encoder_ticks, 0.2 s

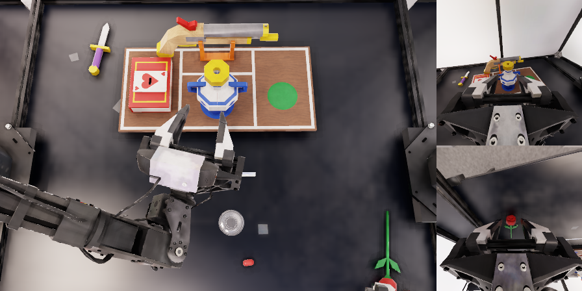R joints 58 9 36 -7 59 -18, -215 -303 29, 25 -5 -97, 17 99 -1, 50. L joints -20 25 12 -104 -89 52, 62 24 185, 95 -21 -21, -22 -98 0, 50. Camera -131 -2 693, 27 1 -96, 0 -100 -1
2707,2152,2463,1974,2718,1845,50,1821,2332,2181,865,1040,2645,50

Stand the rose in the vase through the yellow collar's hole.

2703,2161,2481,1972,2696,1843,49,1821,2332,2181,865,1040,2645,51
